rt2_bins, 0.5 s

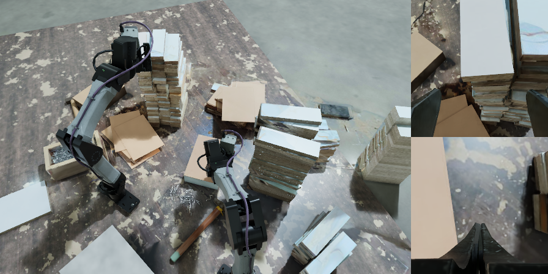R 352 -19 110, 75 7 -66, 21 -97 14, 0. L 362 440 437, 74 60 -30, 63 -78 -4, 81. Camera -178 -267 1103, 48 33 -81, 58 -82 1

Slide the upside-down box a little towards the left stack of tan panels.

0 130 131 95 133 127 126 255 145 137 110 119 135 107 22
